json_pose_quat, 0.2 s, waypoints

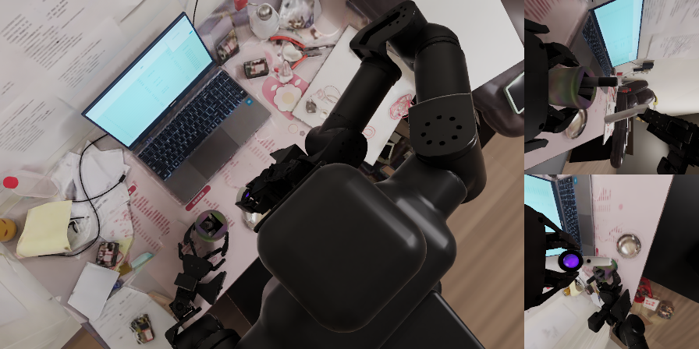R 212 16 204, 36 47 -80, -27 88 40, 44. L 235 137 54, 42 -90 -14, -91 -42 0, 83. Camera 142 37 1217, 8 -8 -99, -73 -69 0
{"right": {"position": [0.212, 0.016, 0.204], "rotation": [0.211, -0.091, 0.946, 0.230], "gripper": 0.044}, "left": {"position": [0.235, 0.137, 0.054], "rotation": [0.352, 0.637, -0.407, 0.552], "gripper": 0.083}}

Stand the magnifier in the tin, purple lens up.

{"right": {"position": [0.213, 0.040, 0.218], "rotation": [0.255, -0.168, 0.928, 0.214], "gripper": 0.031}, "left": {"rotation": [0.353, 0.637, -0.406, 0.552], "gripper": 0.071}}
